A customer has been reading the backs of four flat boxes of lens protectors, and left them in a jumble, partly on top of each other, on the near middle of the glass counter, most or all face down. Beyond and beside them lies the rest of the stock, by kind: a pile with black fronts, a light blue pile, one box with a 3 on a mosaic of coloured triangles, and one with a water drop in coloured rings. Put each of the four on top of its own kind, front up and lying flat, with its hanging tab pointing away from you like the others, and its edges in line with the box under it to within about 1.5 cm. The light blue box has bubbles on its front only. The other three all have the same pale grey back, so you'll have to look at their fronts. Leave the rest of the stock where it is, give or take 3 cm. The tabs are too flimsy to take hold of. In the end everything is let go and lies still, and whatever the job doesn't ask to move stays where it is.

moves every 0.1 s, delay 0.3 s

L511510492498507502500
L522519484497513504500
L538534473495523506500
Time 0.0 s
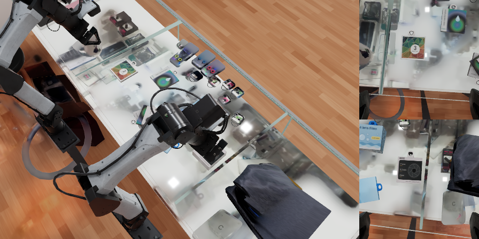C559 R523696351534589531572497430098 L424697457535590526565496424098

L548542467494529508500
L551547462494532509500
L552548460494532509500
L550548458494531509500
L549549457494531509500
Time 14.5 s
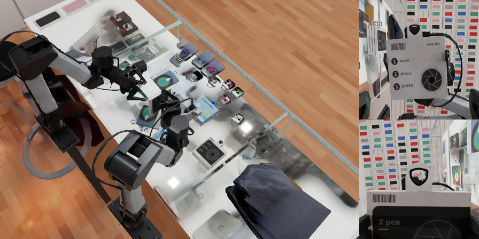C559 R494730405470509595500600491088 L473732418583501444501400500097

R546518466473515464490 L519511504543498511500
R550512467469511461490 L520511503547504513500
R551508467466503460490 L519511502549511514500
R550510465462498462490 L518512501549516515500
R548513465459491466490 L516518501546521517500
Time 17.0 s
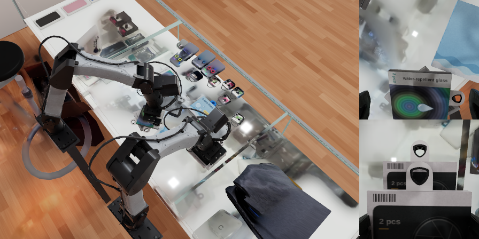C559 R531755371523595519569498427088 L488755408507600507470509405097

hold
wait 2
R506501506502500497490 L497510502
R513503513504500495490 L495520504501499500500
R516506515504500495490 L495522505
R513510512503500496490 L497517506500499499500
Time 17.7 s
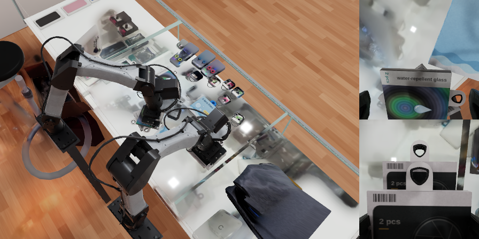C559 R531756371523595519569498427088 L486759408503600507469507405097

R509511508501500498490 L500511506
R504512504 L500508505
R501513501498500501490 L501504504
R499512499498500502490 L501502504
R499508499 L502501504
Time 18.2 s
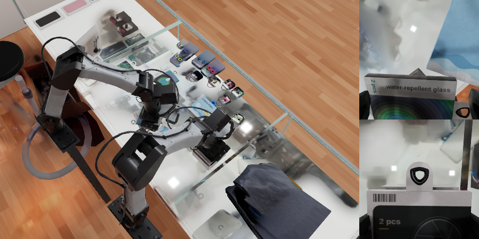C559 R536759376527593523568498427088 L484766408504600507469508405097

R499504500 L502500504
L502501504
L501500504
L501500503
hold
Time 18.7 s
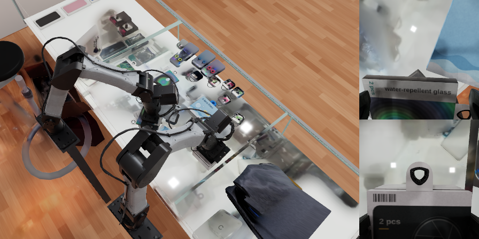C559 R536762376526594521568498427088 L484767409504600507469508405097

hold
hold
hold
R500500500500500500514 L501499503498499499500
R500500500500500500510 L501498507497498498500
R500500500500500500507 L500500508496498499500
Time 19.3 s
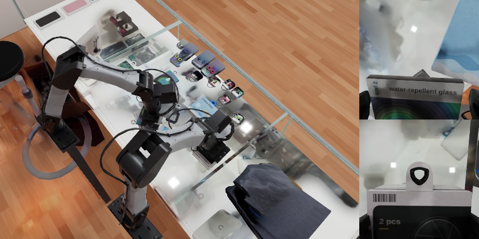C559 R536762376526594521568498427088 L484767410504600507470508405097

L498502506495499500500
R500495501501500499500 L498504502492500499500
R501490501502500497500 L498507500490501499500
R502483502504500496500 L497508498489501499500
R502476502505500494500 L498508496489502498500
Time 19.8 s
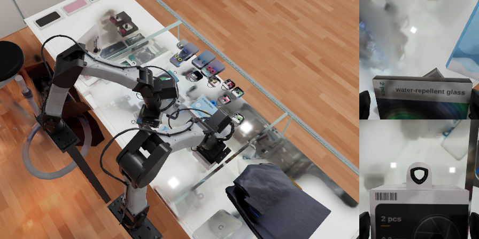C559 R536762376526594521568498427097 L485767414505600505473506404097

R502468502506500493500 L499507494491502498500
R502464502507500492500 L498504493492502499500
R501474501505500494500 L499501493494502500485
R500485500503500497500 L499501494496501500485
R499494499 L500499495497501500489
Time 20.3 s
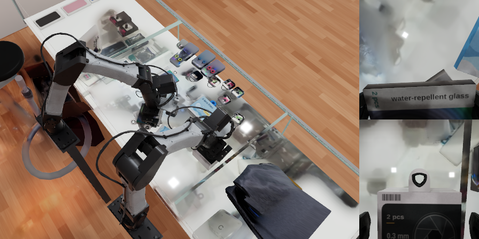C559 R537757377530592525568498427097 L484770415507600496473498404097

R499497499500500499500 L500498495497501500489
R499498499 L501491495497501498489
R498500499500500500500 L502484495498501497490
R498499499 L504477496498500495490
R498500499 L506470496499500493490
R498500499 L509461497499500490490
R498499499 L510453498500500487490
R498499499 L512450505500491490490
R498499499 L513450511499482493490
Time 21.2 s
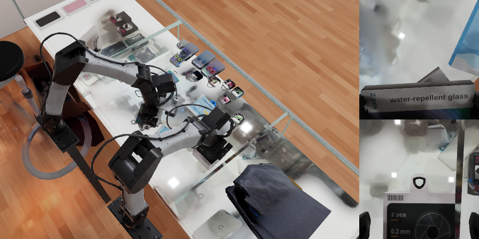C559 R537754377532591527568498427097 L484769415508599493472495404094

L515459520498469496490
L517466528497458498490
R496490503499498500500 L513476532497451500490
R494481506498496501500 L512486533496448501490
R488471519495489500500 L510489534497446501490
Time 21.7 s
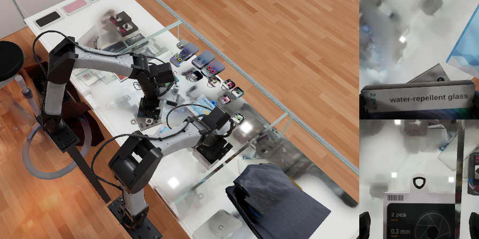C559 R537754377532591527568498427097 L486756418513599493488494401094

R485462535494481498500 L511488535498445500490
R479469544492475498500 L511487537499444499490
R477481545490473499500 L511488537500443498490
R474491543488473499500 L509490538501443498490
R473493543487472499500 L508491538502443498490
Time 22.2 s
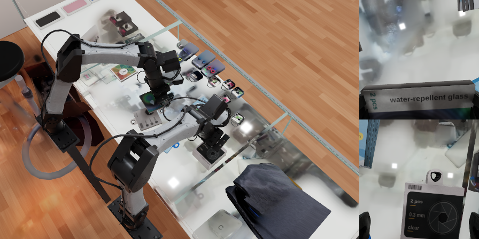C559 R531746382526594524577495436097 L487754430511599495547491412094

R473493544488472499500 L507493540502443498490
R473495544488471498500 L507495541503443497490
R472497543488472498500 L505497542504443497490
R472499542488472498500 L503499542505444497490
R478501534491477498500 L501503544505444498490
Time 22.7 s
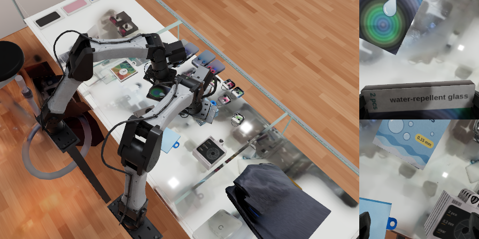C559 R518741399516598515595489469097 L488754443510599502592492461094

R484502526493482499500 L498507546506444499490
R493502514496489499500 L495511543506453500490
R498501508498494499500 L492514538506462501490
R500502503498497499500 L495506524505475500490
R500503503 L498498514505485499490
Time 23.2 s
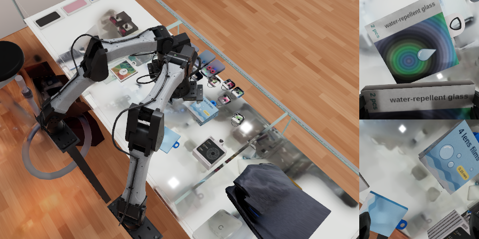C559 R507741413513599507599487501097 L487758457504600509597494525094

R499504503 L501491507505492499490
R498504503 L502489504505495499490
R498504502 L502491504505497499490
R499502502 L501493504504497500490
L500493503503498500490
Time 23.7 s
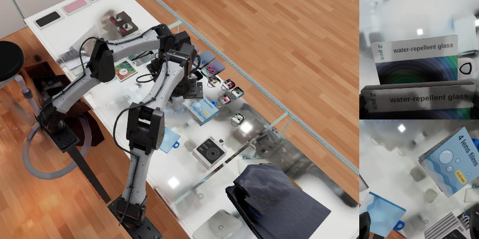C559 R507741414513599506599486504097 L485763463500599511587495548094

L501495503
hold
hold
hold
hold
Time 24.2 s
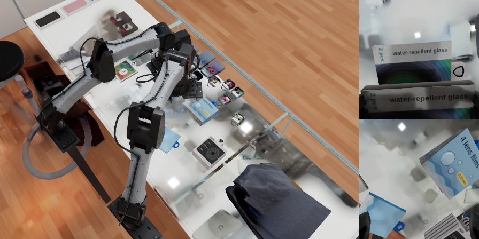C559 R507741414513599506599486505097 L485761465499599514586493551094

hold
L496504506499501500490
L492508512497501501490
L488514513496501503490
L486518516495501503490
L490520510495502503490
L493518504495502503490
L496518498495503503490
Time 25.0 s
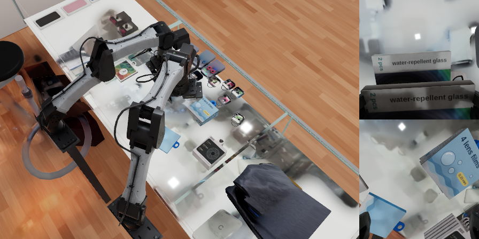C559 R507741414513599506599486505097 L483763468498599514585494552094

L499517497496503502490
L500511497496502500490
L499508497496502500490
L498506496496502500514
L498505496496502501505
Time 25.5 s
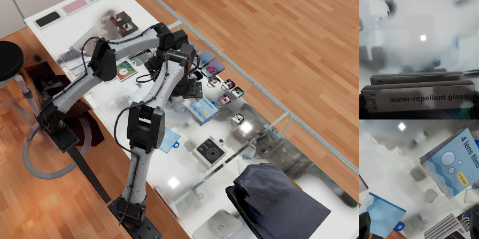C559 R507741414513599506599486505097 L481768470494599512585499552094

L497505496496502501500
L499504497497502500500
L500499498498502499500
L500494498498502498500
L501486498499502497500
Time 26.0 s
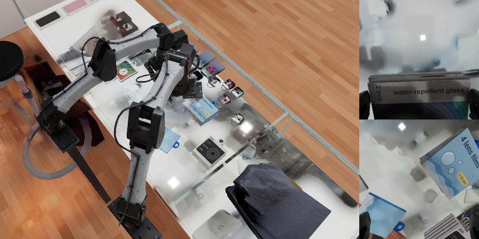C559 R507741414513599506599486505097 L481768470494599512585499552097

L502478499500502495500
R483502503500496500500 L503469500501502493500
R466505507500491500500 L504460500502502492500
R440512510499485500500 L499459499500502491500
R425514512500481500500 L495463498499501491500
R420516511500480500500 L490464499498501486500
R422516510501480500500 L489466500498501481500
R441523506502485500500 L485464498498503475500
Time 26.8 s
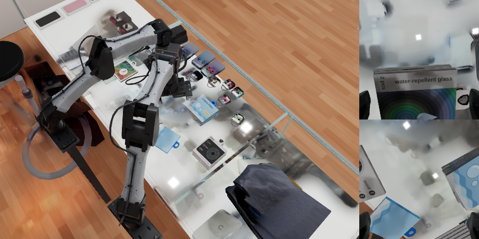C559 R493746418512599505598487517097 L481761471499599514585494552097

R457533502501489500500 L483464497498504472500
R479532496499495500500 L479464492500508469500
R495527494 L478466489502510466500
R502519494 L474467485505513465500
R503513493 L473467483508516465500
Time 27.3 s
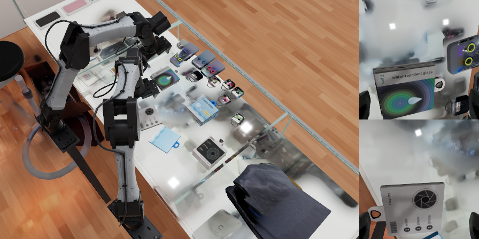C559 R463757423511599510590486542097 L477751475529594519577465553097

R503509494 L471470480512518466500
R503508495 L471472478516520467500
R503508495 L470476474520521471500
R503508495 L470477472523521474500
R503506496 L471480469526521478500
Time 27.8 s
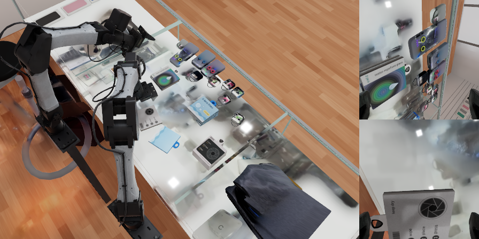C559 R462760422510599510589486543097 L466740477572562530552422536097

R502503498 L471482468528520481500
R502501499 L476488469524518486500
R502500499 L481493470520516491500
R502499500 L490497475512513496500
R502499501 L495499480507510499500
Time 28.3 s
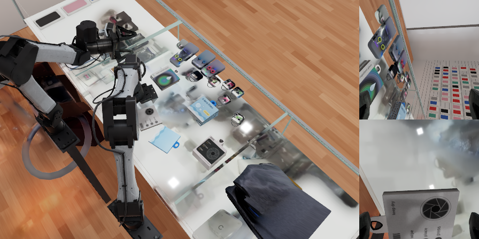C559 R462762421511599509589487543097 L454730475593519532521402496097

L498499484505508500500
L498498486504506500500
L497499487504505500500
L497498488504504500500
L498498491503504500500
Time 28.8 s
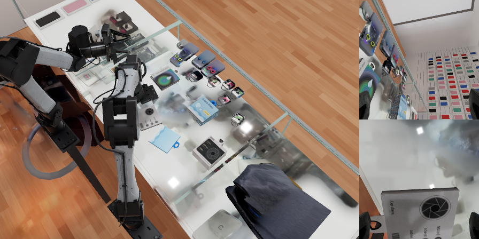C559 R463763421511599508590487543097 L452729472596510525515402484097

L499498495502502500500
L499500497
hold
hold
hold
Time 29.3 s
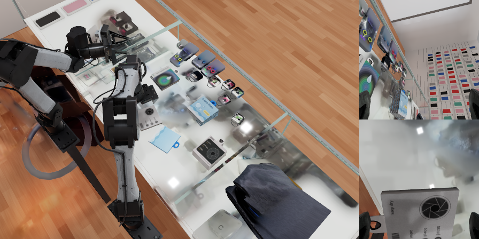C559 R463763421511599508590487543097 L451728469597509522514403480097

hold
R496506500501500500500
R493512499501499499500
R496518495
R501519492499500499500
R501515493
R500512493
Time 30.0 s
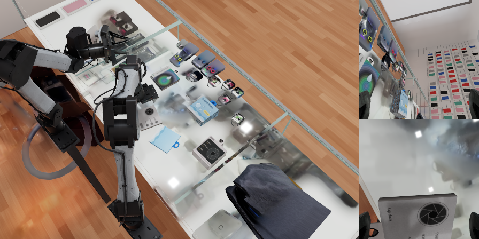C559 R463764422511599511590486542097 L451728469597509522514403480097

R499507494
R499504495
R499504495
R499503495
R499503495
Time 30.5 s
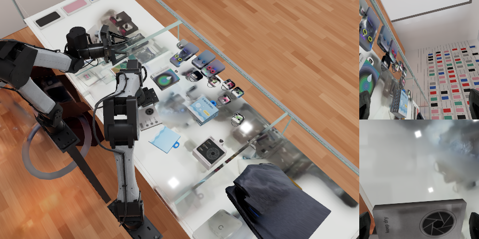C559 R463768422511599511590485542097 L451728469597509522514403480097

R499503495
R499502497
R499500498
hold
hold
hold
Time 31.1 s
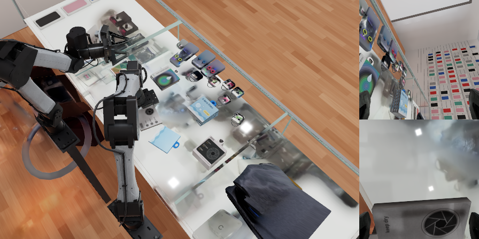C559 R463769421511599510589485542097 L451728469597509522514403480097

R499498501
R499498501
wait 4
R502498502502504501500
R504498503502509502500
R504501501501507504500
R504502499500504505500
R504505499500501508500
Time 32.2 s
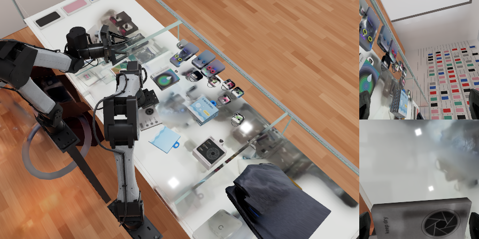C559 R463770421511599510590485541097 L451728469597509522514403480097

R503508498500500510500
R501509498500499512500
R499509498500498512500
R498508498500498510500
R497506498500498507500
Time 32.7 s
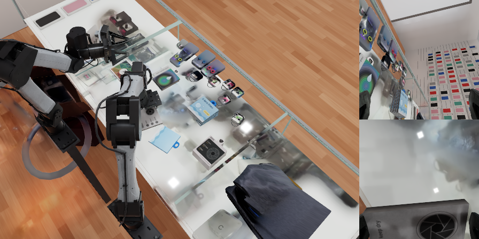C559 R466771421507599511593490536097 L451728469597509522514403480097

R497506497500499505485
R498505497499499503485
R499503497499499502489
R499502498499499502489
R499494499500499502489
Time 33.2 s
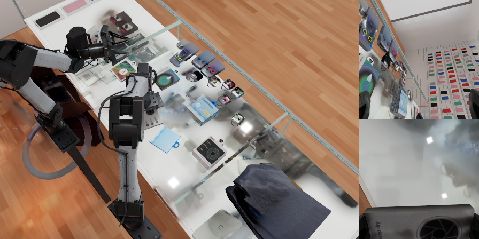C559 R466772421498599513593497537094 L451728469597509522514403480097

R499486500502499502490
R499478502504499502490
R499471504506499502490
R500463506508499501490
R500460506509499501490
R502458505508507506490
R504455505506514511490
R506462501503526520490
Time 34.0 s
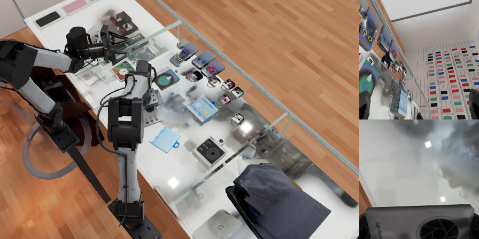C559 R466766422498598517593495537094 L451728469597509522514403480097

R506466500502534526490
R505471498500539531490
R502474496498541534490
R500476494496541537490
R498477493495540539490
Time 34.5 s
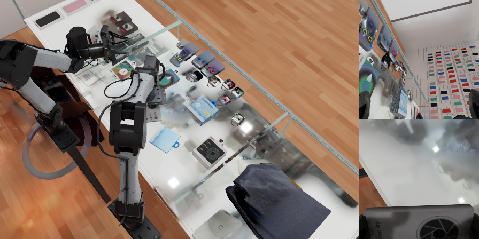C559 R470756422487597522599510513094 L451728469597509522514403480097

R498475495495540540490
R498473496494539541490
R498472496493537542490 L505500488501504500500
R498473495492536543490 L509500476501507499500
R499473494490534545490 L516500458501511499500
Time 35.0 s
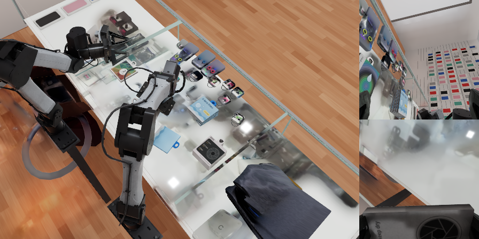C559 R476752420462588530579547461094 L451728469597509522514403480097

R499472493489532547490 L521499446501515499500
R500471494488529548490 L524497441501517499500
R501470493487527549490 L524498442501518499500
R501469492486523550490 L525501443500519500500
R502469491486521552490 L526502443500519500500
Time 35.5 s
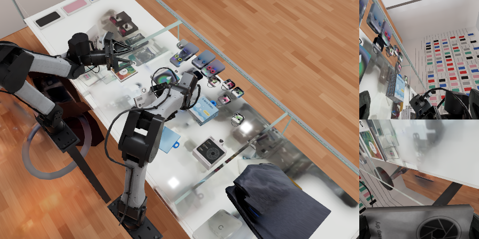C559 R482748417441567545523567429094 L456728455599509509510403478098

R503469491485517553490 L530501444500520501500
R504469489484514555490 L533501446499520501500
R503471490486509548490 L532501460499516501500
R501477490486505542490 L531496473500512500500
R499482493491501529490 L521492488501507498500
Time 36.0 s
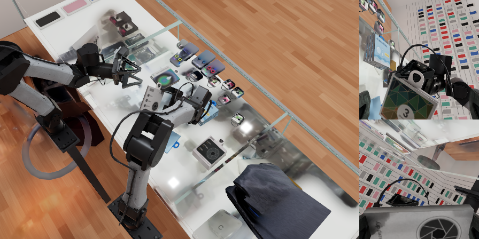C559 R487745414427537558463549421094 L468728430598509481504403476098

R498489496495500519490 L514492496501503498500
R499494497498499512490 L509493501
R499497497498499509490 L508493501
R500497498499499507490 L508492501
R501498499499500506490 L508493501
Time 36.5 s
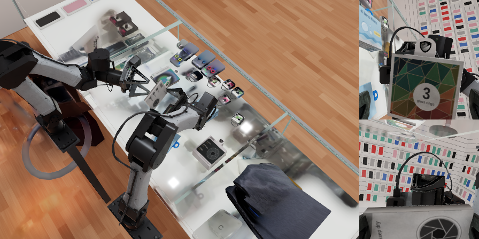C559 R487740411422517561443524421094 L475730421594510468503403477098

R501499500499500505490 L506494501
R500500500499500504490 L503497501
L502498500
R500502499
R500502499
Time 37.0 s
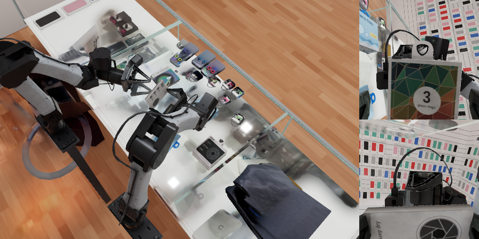C559 R487739411421513560442519421094 L477729421594509468501403476098

hold
hold
hold
hold
L506497497502500499500
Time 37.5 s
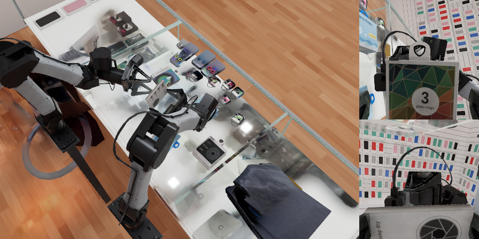C559 R487739411421511560442518421094 L477728421594509467501403476098

L513493494505499498500
L519494490504499499500
L521497489502498499500
L512514495500498502500
L503528501499498503500
L498532505498498503500
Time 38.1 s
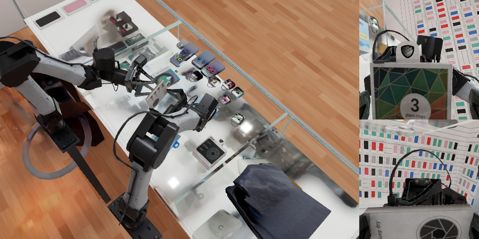C559 R487739411421511560442518421094 L482726417594508466499403474098

L495536504497499504500
L495533502495500503500
L495529500493501501500
R499498500 L495526497491502501500
R498497500 L495525495489503501500
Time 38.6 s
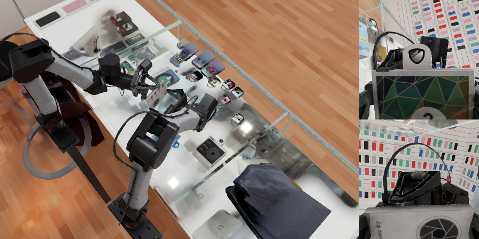C559 R487739411421512561442518421094 L486730417594504466495404472098

R498496500 L494519493489503502500
R498496500 L494514493489503503500
R498496500 L492502495492501504500
R499496500 L492493496495499503500
R499497500 L492493497497499502486
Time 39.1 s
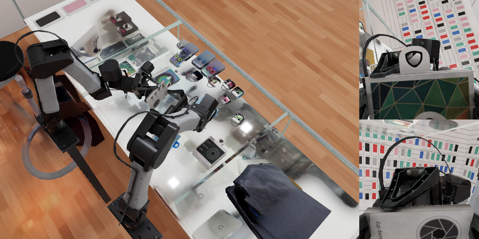C559 R488740411422513561441518421094 L488731416593492464484404478098

L493494497499499500486
L495499497500500500489
L498500497501501500489
L498500497501501500489
L498500497
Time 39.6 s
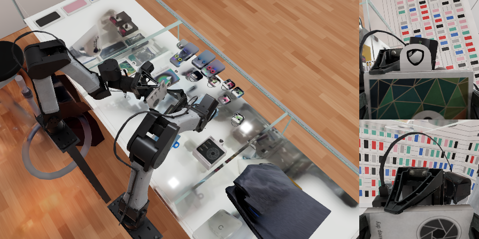C559 R487739411421510560442518421094 L487730416593492464485403483095

L498500497
L498500497
L498500497
L498500497
L498500498
L498500498
L498500498
L498500498
L498500498
L498500498
L498500498
L498500498
L498501499
R501502500 L498502499
R501502501 L499502499
L499502499
R500502501499500500514 L499502499
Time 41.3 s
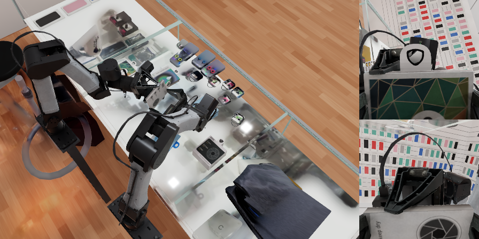C559 R487738411421511560442518421094 L487729416593492464485403483095

R500502501499500500505 L499502499
L499502499
L500499499
hold
hold
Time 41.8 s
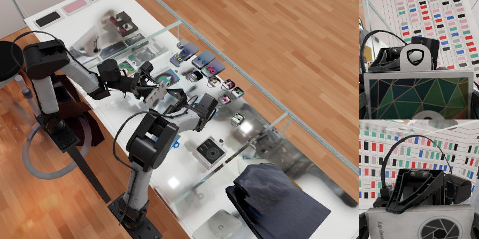C559 R487739411421512560442518421097 L487730416593493465485403482095

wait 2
R505495500503499499500
R510492499505499498500
R518493495508499496500 L492501504499500501490
R526495489510500495500 L485503509
R537498481514505490500 L476507522503492504490
R540502476518510484500 L472510536508484507490
